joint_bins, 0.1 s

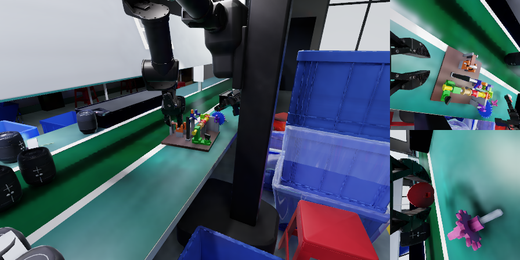R joints 6 -65 89 -91 106 68 49, 166 -472 65, 69 -40 -60, 51 86 1, 59. L joints -8 106 -77 -135 32 -3 1, 144 260 191, 24 -53 -82, -91 -42 1, 31. Camera -341 1039 533, 40 -83 -38, -90 -43 0

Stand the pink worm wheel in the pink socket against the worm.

128 128 128 127 128 127 128 45 128 128 128 128 128 128 128 77
